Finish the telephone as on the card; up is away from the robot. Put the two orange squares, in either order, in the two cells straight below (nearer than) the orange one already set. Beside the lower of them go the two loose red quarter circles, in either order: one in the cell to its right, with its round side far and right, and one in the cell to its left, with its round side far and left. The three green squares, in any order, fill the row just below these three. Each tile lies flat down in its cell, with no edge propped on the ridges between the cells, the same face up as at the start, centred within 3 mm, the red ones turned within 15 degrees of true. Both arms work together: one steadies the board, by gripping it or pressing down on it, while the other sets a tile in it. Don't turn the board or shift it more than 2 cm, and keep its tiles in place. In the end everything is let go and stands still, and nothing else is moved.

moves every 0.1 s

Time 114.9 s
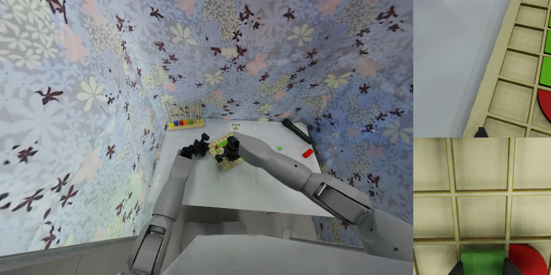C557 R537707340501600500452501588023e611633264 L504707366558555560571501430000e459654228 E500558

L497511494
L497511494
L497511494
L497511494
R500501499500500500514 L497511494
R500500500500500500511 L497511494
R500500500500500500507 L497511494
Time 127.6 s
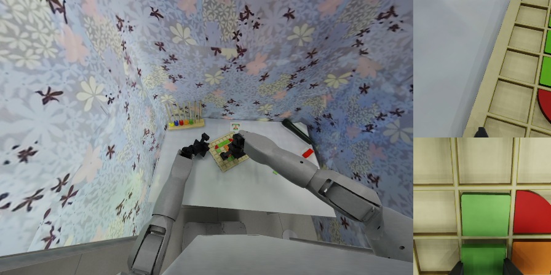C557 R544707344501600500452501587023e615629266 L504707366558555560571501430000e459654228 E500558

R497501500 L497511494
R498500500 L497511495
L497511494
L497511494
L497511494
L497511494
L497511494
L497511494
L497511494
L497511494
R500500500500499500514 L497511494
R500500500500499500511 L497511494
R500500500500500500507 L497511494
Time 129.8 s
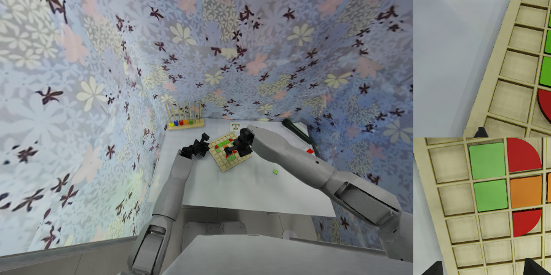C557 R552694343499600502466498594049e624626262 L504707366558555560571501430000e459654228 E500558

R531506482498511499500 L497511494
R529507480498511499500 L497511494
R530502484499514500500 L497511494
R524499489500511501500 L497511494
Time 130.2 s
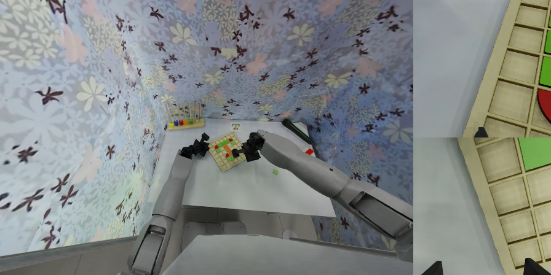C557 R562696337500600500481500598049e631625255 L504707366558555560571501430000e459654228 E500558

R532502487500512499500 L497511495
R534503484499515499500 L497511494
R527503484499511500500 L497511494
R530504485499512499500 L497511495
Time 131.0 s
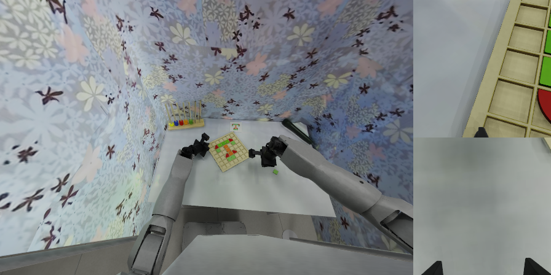C557 R584696329500600501516499599049e643622240 L504707366558555560571501430000e459654228 E500558

R525502485499511500500e507502475 L497511494
R530504483498512499500e506502473 L497511494
R530505481499514500500 L497511494
R523506482499511500500 L497511495
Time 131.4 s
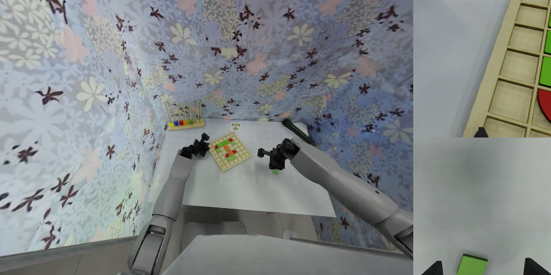C557 R595696325500600501534499594049e646622231 L504707366558555560571501430000e459654228 E500558

R523508482498511499500 L497511494
R522507486499512500500e498506478 L497511494
R521504490500511500500e496508478 L497511494
R511507489498507500500 L497511494
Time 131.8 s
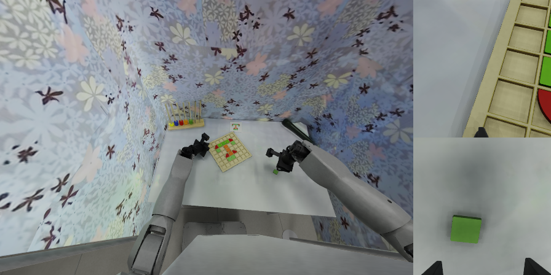C557 R605696322501600502547498588049e646623224 L504707366558555560571501430000e459654228 E500558

R501513487497507501500 L497511494
R502512493499509501500 L497511494
R505510496500510500500e469530480 L497511494
R501513492499508501500e467530480 L497511494
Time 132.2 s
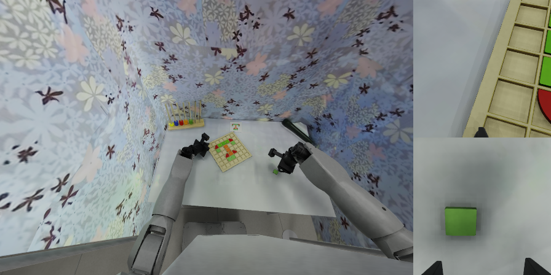C557 R608698322502600503557497582049e641629219 L504707366558555560571501430000e459654228 E500558

R492513489497504502500 L497511494
R492512490497501502500 L497511494
R501508497e485511494 L497511494
R505506502e481514493 L497511494
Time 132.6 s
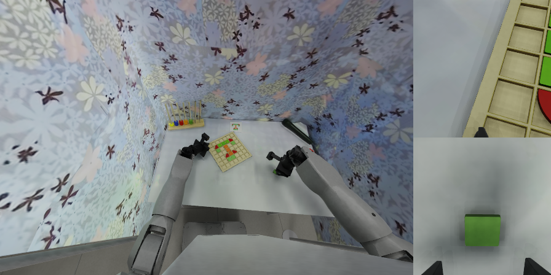C557 R607702320502600501559499581049e634634216 L504707366558555560571501430000e459654228 E500558

R498508500 L497511494
R491509494 L497511494
R497505495e494504496 L497511494
R501501498e496503497 L497511494
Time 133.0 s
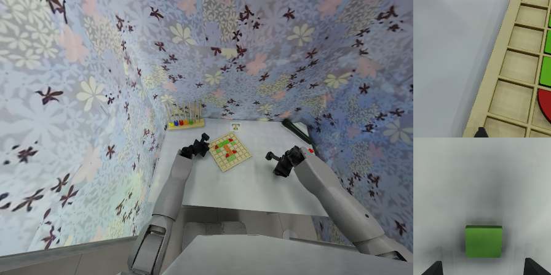C557 R605704319500600500559500581049e630637215 L504707366558555560571501430000e459654228 E500558

L497511494
R499501498 L497511494
R500501498 L497511494
R501501498 L497511494
L497511494
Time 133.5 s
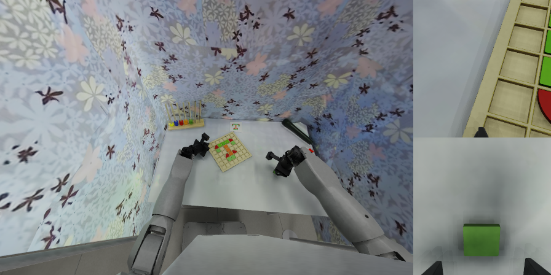C557 R605704319500600500559500581049e630638215 L504707366558555560571501430000e459654228 E500558

L497511494
L497511494
L497511494
L497511494
L497511494
R499508501 L497511494
R499515501500501500500 L497511494
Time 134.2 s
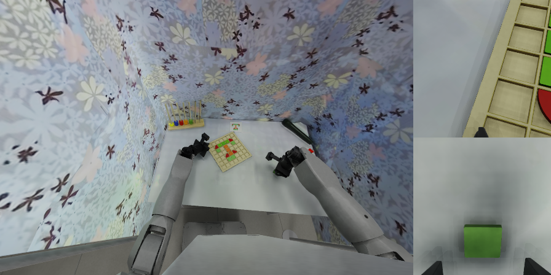C557 R606705319500600500559500581049e629638214 L504707366558555560571501430000e459654228 E500558

R499515500e478514496 L497511494
R498511500e476514495 L497511494
R495509500 L497511494
R493509498 L497511494
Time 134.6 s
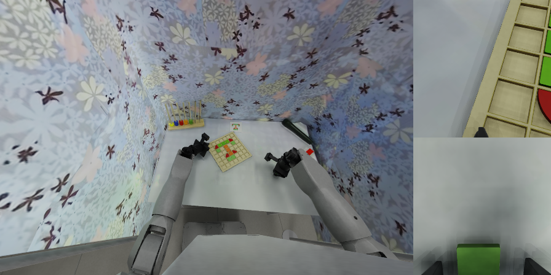C557 R605709320500600500560500580049e622642213 L504707366558555560571501430000e459654228 E500558

R499505499 L497511494
R501503500e492504497 L497511494
R502502500501500499467e492504497 L497511494
R500503499500501500467 L497511494
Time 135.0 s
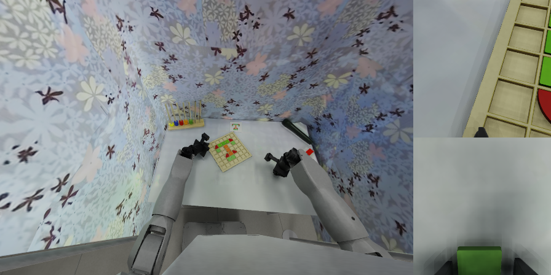C557 R605710319499600500560501580030e620643213 L504707366558555560571501430000e459654228 E500558

R499502499500500500480 L497511494
R502501501501500499494 L497511495
R502500500501500499494 L497511494
R502501500501500499494 L497511494
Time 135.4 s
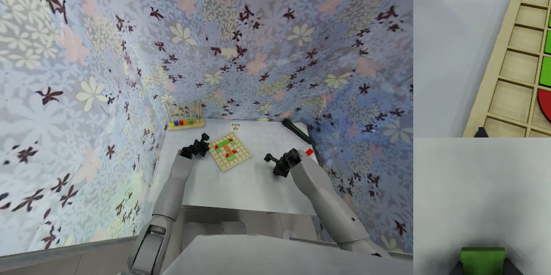C557 R605710319499600500560501580023e620643212 L504707366558555560571501430000e459654228 E500558

R501493501500500499504 L497511494
R501486500 L497511494
R494477505500495499500 L497511495
R487473510501490499500e503498509 L497511494
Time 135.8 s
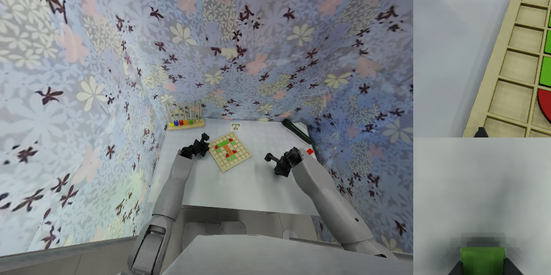C557 R604705318500600498556502583023e622642213 L504707366558555560571501430000e459654228 E500558

R476481516501486499500e496502516 L497511494
R468489522502484500500 L497511494
R474495516501489501500 L497511494
R477497515501490501500 L497511494
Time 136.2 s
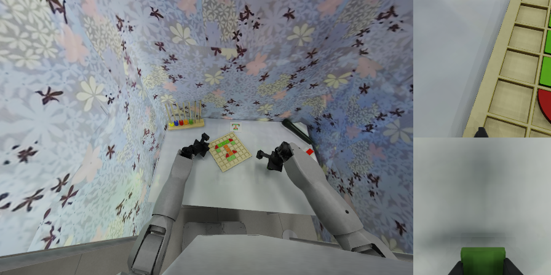C557 R593701324500600499540501592023e620643220 L504707366558555560571501430000e459654228 E500558

R476498519501487500500 L497511494
R479501513500489499500 L497510495
R476496517501489500500 L497510495
R474496519501486500500 L497510495
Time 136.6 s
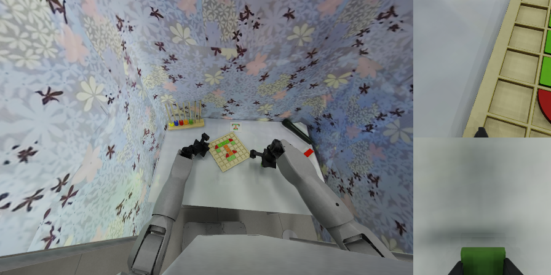C557 R584702328500600499524501597023e618643226 L504707366558555560571501430000e459654228 E500558

R479497515501489500500e502495521 L497510495
R476496517501489500500e503494524 L497510495
R476497519501487499500 L497510495
R483497517501490499500 L497510495
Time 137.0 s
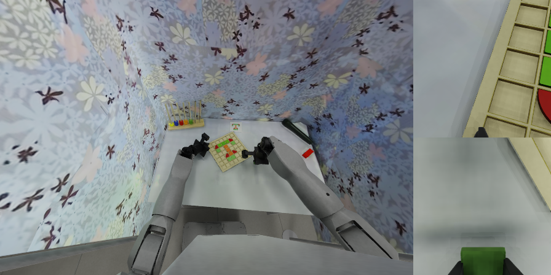C557 R575702332501600498508502600023e618642234 L504707366558555560571501430000e459654228 E500558

R478495519502490501500 L497510495
R472497518501486500500e496494527 L497510495
R478500513500489500500e501492524 L497510495
R479497516501488500500 L497510495
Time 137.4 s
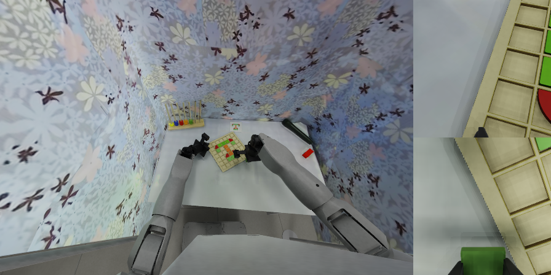C557 R564702337500600498490502599023e615641243 L504707366558555560572501430000e459654228 E500558

R484497521502488500500 L497510495
R485500516502490499500 L497510495
R481502511501490500500e497495517 L497510495
R484503509501489500500e500493517 L497510495
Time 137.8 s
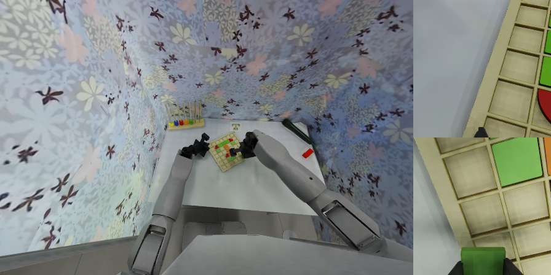C557 R557703341500600499474501597023e612640249 L504707366558555560572501430000e459654228 E500558

R489504508500489500500 L497510495
R498499510501494500500 L497510495
R497499509501494500500 L497510495
R494502506501492500500 L497510495
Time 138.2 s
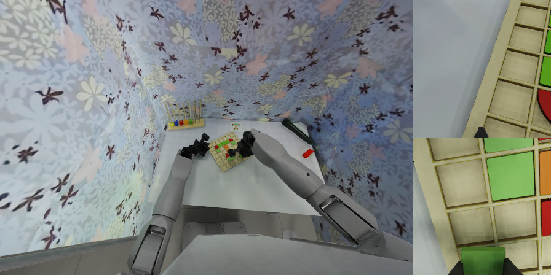C557 R556704344501600499464501593023e612638253 L504707366558555560572501430000e459654228 E500558

R492504504501492500500 L497510495
R492503504500492500500e502494511 L497510495
R495501504500495500500e504493510 L497510495
R497499507501495500500 L497510495
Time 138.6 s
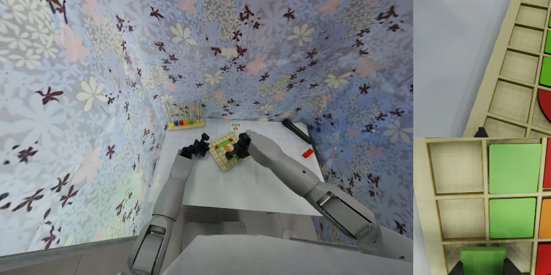C557 R551706344500600498454501589023e612637255 L504707366558555560572501430000e459654228 E500558

R500499509502494500500 L497510495
R500500506501496500500 L497510495
L497510495
L497510495
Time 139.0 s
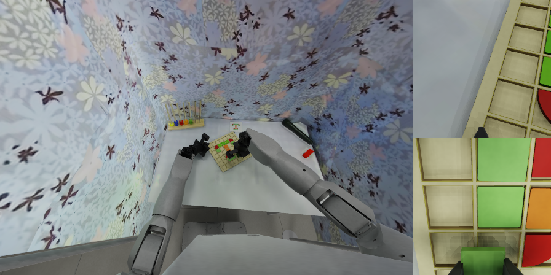C557 R552706346500600500451500587023e611637257 L504707366558555560572501430000e459654228 E500558

L497510495
L497510495
L497510495
L497510495
L497510495
L497510495
L497510495
L497510495
L497510495
L497510495
L497510495
R498502501e497501502 L497510495
R493505504e492501504 L497510495
R491506506e490502506 L497510495
R491503504e492502504 L497510495
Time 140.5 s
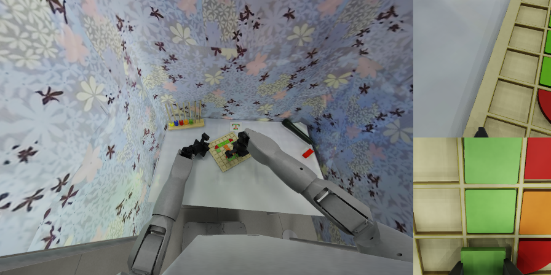C557 R551708347501600500451501587023e610637258 L504707366558555560572501430000e459654228 E500558

R495500501 L497510495
R498500499 L497510495
L497510495
L497510495
L497510495
L497510495
L497510495
L497510495
L497510495
L497510495
L497510495
L497510494
L497510494
Re500500500 L497510495
R500500499500501500500e500500500 L497510495
Re501500500 L497510495
Re500500500 L497510495
L497510495
L497510495
L497510494
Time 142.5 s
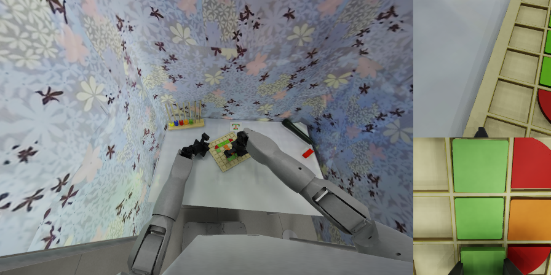C557 R550707348500600500451500587023e609637258 L504707366558555560572501430000e459654228 E500558

L497510495
L497510495
L497510495
L497510495
L497510495
L497510495
L497510495
L497510495
L497510495
L497510495
R501501500e500500500 L497510495
R501500500e501500500 L497510495
R501500499e501500499 L497510495
Re501500500 L497510495
L497510495
L497510495
L497510495
L497510495
L497510495
L497510495
L497510495
L497510495
L497510495
L497510495
L497510495
L497510495
L497510495
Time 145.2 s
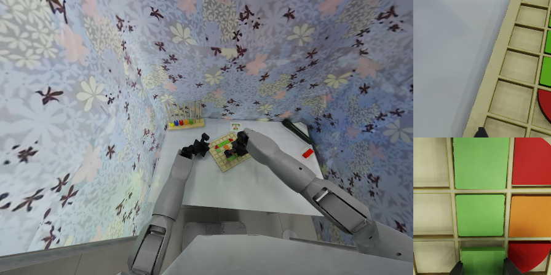C557 R550707348500600500451500587023e609637258 L504707366558555560572501430000e459654228 E500558

R500500500500501500514 L497510495
R501500500500501500511 L497510495
R500501499500500500507 L497510495
R500501499 L497510495
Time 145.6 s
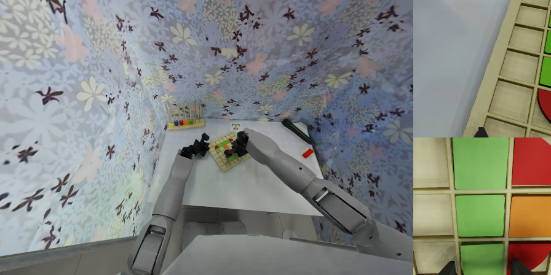C557 R550707348500600500452500588033e609637258 L504707366558555560572501430000e459654228 E500558

L497510495
L497510495
R498486500 L498506496
R495472500 L499503497
R487465501500499500525 L500501498
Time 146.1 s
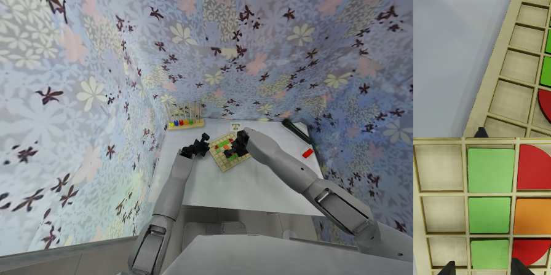C557 R549702346501600499451502587038e610636259 L504707366557556560572501431000e460654228 E500558

R482465503501499500525 L500498498
R484472505501500500515e503490515 L501497499
R482477504e503490515 L502494500
R483480503501499500500 L502490501
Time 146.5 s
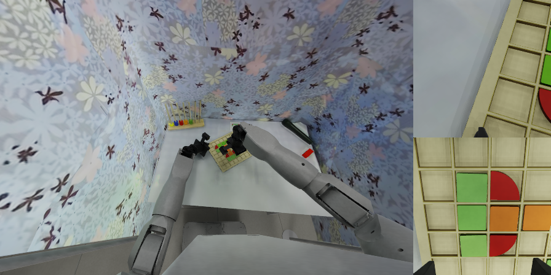C557 R542692346500600499451501587058e611633263 L504707366556558559573500431000e460654228 E500558

R492486504 L502484501
R496495502 L502478501
R498498501e506492508 L503475502502501498530
Re508490509 L502477502503501498530
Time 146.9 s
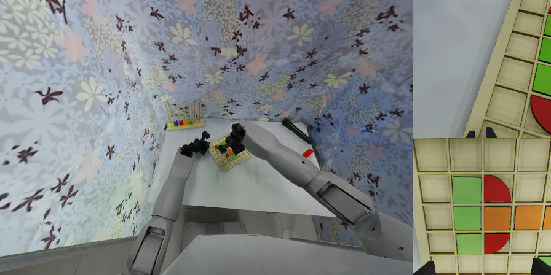C557 R540691345500600498450501587058e611632265 L504702366556559559573500431015e459654227 E500558

R502498502 L502480502502501499523
R504495508 L502486501501501499505
R501498503 L501487502
R498502498e507491507 L502485502
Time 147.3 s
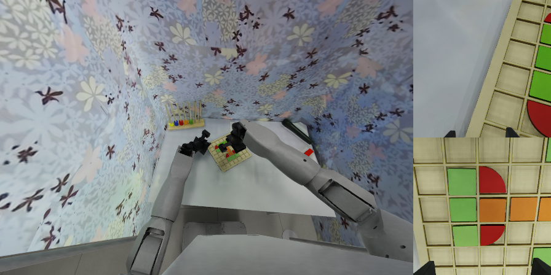C557 R540689347500600500451500587058e612630266 L504700366556559558572500431029e459654227 E500558

R498503497e508490508 L502483502
R502499501 L502485502
R503496505 L502487501
L501488501
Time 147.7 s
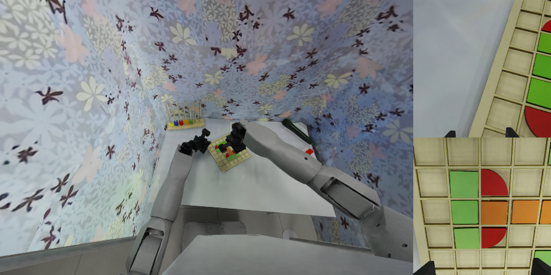C557 R541689347500600500451500587058e614629268 L504697366556559558572500431029e458654227 E500558

R499503497 L502490501
R499503497e505494504 L502491502
R499501498e504495504 L502492501
R502498502 L501492501
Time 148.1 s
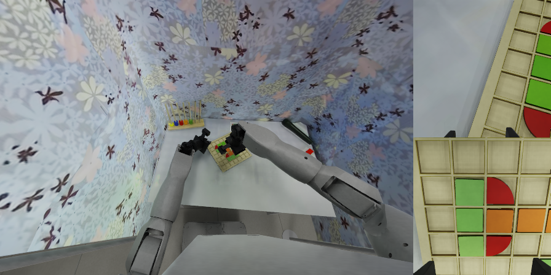C557 R540690346500600499450501587058e615628269 L504696366556559558572500431029e458654226 E500558

R501498503 L502492502
L502493502
R499501498 L501494502
R499501498 L501495501
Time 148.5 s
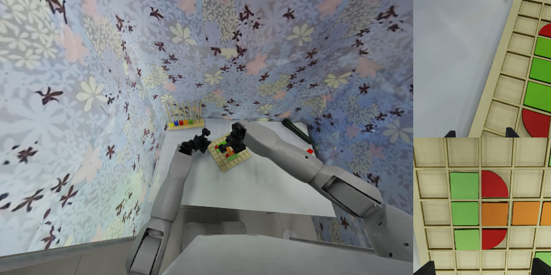C557 R540690347500600500451500587058e615627269 L504695366556558559572500431029e458654226 E500558

L501497501
hold
hold
hold
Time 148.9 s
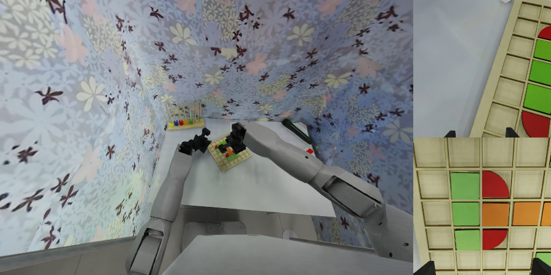C557 R540690347500600500451500587058e615627269 L505695366556558559572500431029e458654226 E500558

hold
hold
hold
hold
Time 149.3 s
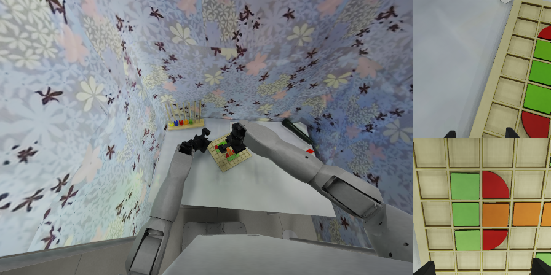C557 R540690347500600500451500587058e615627269 L505695366556558559572500430029e458654226 E500558

hold
hold
hold
hold
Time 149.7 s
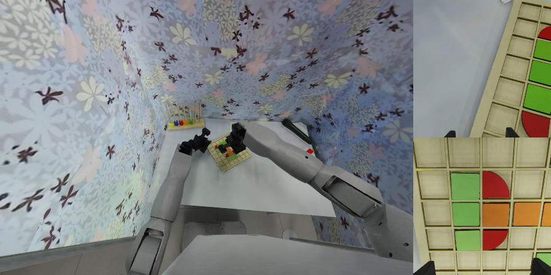C557 R540690346500600500451501587058e615627269 L505695366556558559572500430029e458654226 E500558

hold
hold
hold
hold
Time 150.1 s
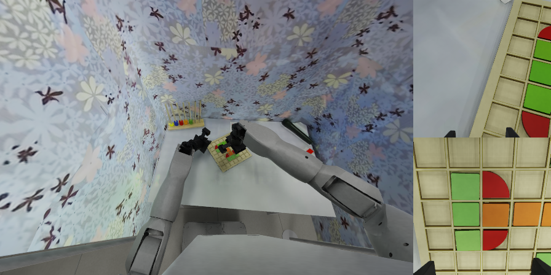C557 R540690346500600500451501587058e615627269 L505695366556558559572500430029e458654226 E500558

done
